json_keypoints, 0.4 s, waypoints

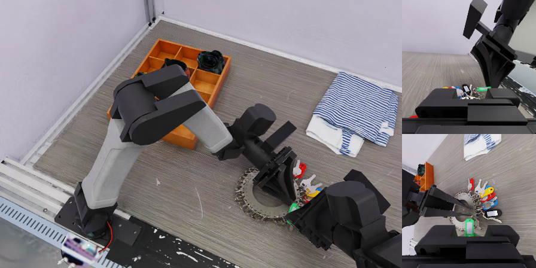R 165 -99 70, 53 40 -75, -14 -83 -54, 18. L 229 -86 36, -37 -91 -16, -92 35 17, 18. Camera -126 -3 719, 53 22 -82, 40 -92 1
{"right": {"points": [100.8, -147.2, 159.4, 167.4, -83.7, 80.1, 162.2, -115.2, 59.5]}, "left": {"points": [273.7, 23.9, 55.2, 211.0, -79.1, 39.5, 246.3, -92.4, 32.8]}}

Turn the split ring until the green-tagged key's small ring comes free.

{"right": {"points": [101.5, -146.3, 161.0, 167.6, -89.2, 78.1, 165.1, -105.7, 67.1]}, "left": {"points": [269.7, 30.0, 63.0, 206.2, -72.4, 47.5, 241.0, -85.9, 40.8]}}
